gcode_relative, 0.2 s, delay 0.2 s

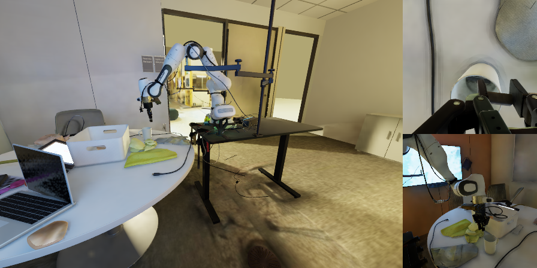R 579 -112 186, -7 -19 -98, -11 98 -18, 29. Camera 519 1218 445, -28 -91 -30, -96 29 0

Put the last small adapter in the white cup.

G91 G1 X6.1 Y-5.8 Z-1.7 A1.8 B-1.0 C-0.9 S0.3
